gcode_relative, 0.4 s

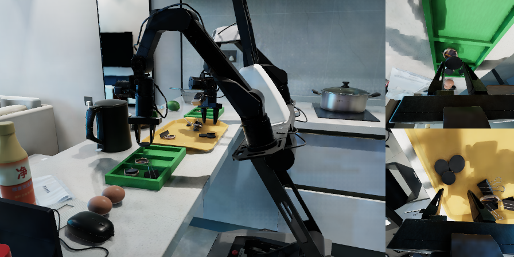R 250 -43 60, -7 21 -97, 94 -30 -13, 53. L 333 374 85, -3 14 -99, -97 -25 -1, 37. Camera -152 1132 389, 37 -89 -28, -92 -38 0

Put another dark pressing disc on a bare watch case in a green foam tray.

T1 G91 G1 X-5.5 Y11.1 Z0.1 A-0.4 B0.0 C0.1 S51.6
T2 G91 G1 X3.9 Y12.1 Z-0.4 A0.5 B-0.1 C0.6 S26.8
